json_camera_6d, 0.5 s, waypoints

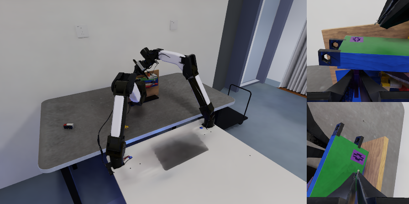R -145 -182 1199, -75 59 30, -58 -80 15, 0. L -173 -118 1202, -56 -43 71, 82 -19 53, 5. Camera 666, 0 -87 -49
{"right": {"position": [-0.145, -0.182, 1.199], "rotation": [-0.324, 0.061, -0.944, -0.578, -0.803, 0.146], "gripper": 0.000}, "left": {"position": [-0.173, -0.118, 1.202], "rotation": [0.089, -0.884, -0.458, 0.824, -0.193, 0.533], "gripper": 0.005}}

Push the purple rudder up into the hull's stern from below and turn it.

{"right": {"position": [-0.146, -0.174, 1.203], "rotation": [-0.328, 0.061, -0.943, -0.580, -0.801, 0.149], "gripper": 0.000}, "left": {"position": [-0.173, -0.117, 1.202], "rotation": [0.090, -0.884, -0.458, 0.824, -0.192, 0.533], "gripper": 0.000}}
